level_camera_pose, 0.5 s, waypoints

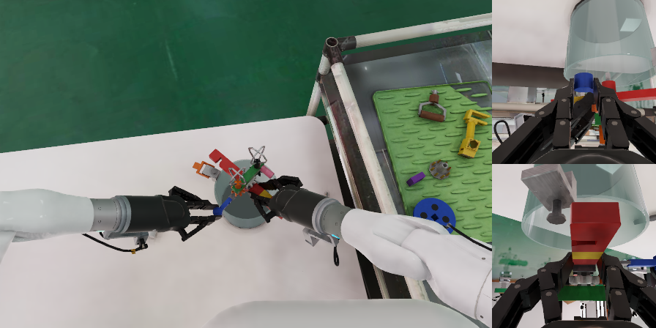R 27 873 311, -53 71 47, -67 -1 -74, 26. L -71 868 256, 68 70 22, -33 1 95, 21. Camera 1037, 0 92 40, 100 0 0
R507718328447571547433499426026 L482717314568570522467501595021

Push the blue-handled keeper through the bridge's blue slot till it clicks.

R507718328448571547433500426000 L484717315567571522468501595000
